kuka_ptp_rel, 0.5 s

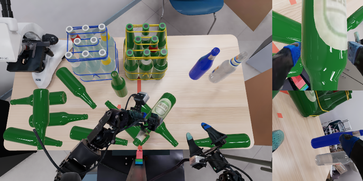R joints -53 46 -1 89 -22 -31 39, 169 -218 173, 86 46 -21, 38 -32 86, 92. L joints -15 -17 41 99 -60 19 66, 218 -61 156, 5 -67 -74, -31 -71 63, 66. Camera 155 -4 873, 25 2 -97, -1 -100 -2

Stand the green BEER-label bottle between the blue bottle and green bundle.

R: PTP_REL {A1 7.69, A2 -3.95, A3 -0.35, A4 -0.45, A5 -5.13, A6 7.22, A7 -2.37}
R: GRIP(92.8)
L: PTP_REL {A1 -10.05, A2 13.30, A3 -2.71, A4 -18.70, A5 -6.40, A6 7.49, A7 5.00}
L: GRIP(25.4)
